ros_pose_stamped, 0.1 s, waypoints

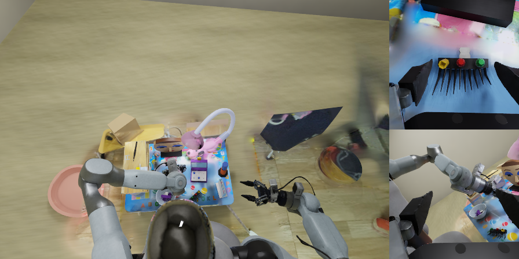R 261 -242 289, 27 96 11, 81 -17 -56, 82. L 473 82 15, 51 11 -85, 21 -98 0, 81. Camera 42 -32 1288, 47 -2 -88, -7 -100 -1
right_pose: {position: {x: 0.2609, y: -0.2422, z: 0.2895}, orientation: {x: -0.628, y: -0.228, z: -0.434, w: 0.604}}
right_gripper: {position: 0.0820}
left_pose: {position: {x: 0.4732, y: 0.0823, z: 0.0153}, orientation: {x: -0.957, y: -0.101, z: -0.272, w: 0.030}}
left_gripper: {position: 0.0805}

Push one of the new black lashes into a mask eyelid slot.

right_pose: {position: {x: 0.2605, y: -0.2421, z: 0.2892}, orientation: {x: -0.625, y: -0.228, z: -0.439, w: 0.604}}
left_pose: {position: {x: 0.4744, y: 0.0821, z: 0.0101}, orientation: {x: -0.957, y: -0.101, z: -0.272, w: 0.030}}
left_gripper: {position: 0.0501}
